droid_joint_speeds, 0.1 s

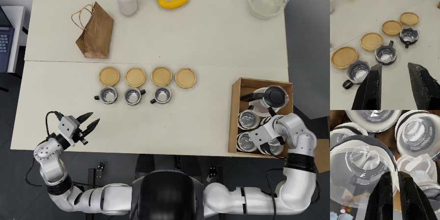R joints -87 -103 81 14 5 -40 81, 227 -344 165, 8 -11 -99, 84 54 1, 4. L joints 7 60 57 -25 -38 58 -71, 232 251 213, 69 -58 -43, -64 -77 1, 26. Camera 142 1 896, 18 2 -98, 3 -100 -1

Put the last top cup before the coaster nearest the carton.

[-0.15, 0.33, -0.12, -0.29, -0.11, 0.07, 0.07, 1.00, 0.00, 0.00, 0.00, 0.00, 0.00, 0.00, 0.00, 0.68]
